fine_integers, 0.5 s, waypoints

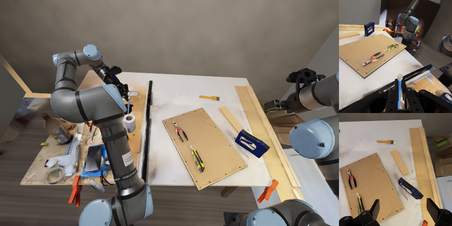R 372 -370 429, 48 -1 -88, 0 -100 1, 88. L 594 319 239, -53 -70 -48, -85 49 22, 9. Camera -86 56 899, 66 1 -75, 5 -100 3
37169,-36982,42902,30294,77,7770,8757,59356,31860,23901,11634,-17404,4154,915

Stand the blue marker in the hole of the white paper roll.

37169,-36983,42902,30294,77,7770,8760,58838,32567,18378,11659,-17397,4156,0
